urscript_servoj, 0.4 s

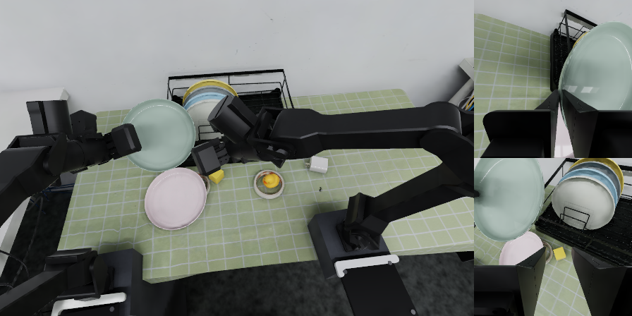R joints 58 77 48 -21 18 31, 232 -22 211, 58 36 -73, 40 -91 -13, 33. L joints -5 60 37 -24 17 -15, 286 218 201, 62 -35 -70, -8 -92 39, 3. Camera -125 2 711, 54 -9 -84, -17 -98 -1
servoj([1.0148, 1.3448, 0.8464, -0.3654, 0.3116, 0.5327]) # right
rq_move(156) # right
servoj([-0.0931, 1.0410, 0.6378, -0.4243, 0.3008, -0.2683]) # left
rq_move(247) # left

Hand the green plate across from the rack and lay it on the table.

servoj([1.1779, 1.6590, 0.8336, -0.2442, 0.3969, 0.9597]) # right
rq_move(155) # right
servoj([0.2749, 1.0991, 0.7188, -0.6781, 0.3844, -0.1003]) # left
rq_move(255) # left
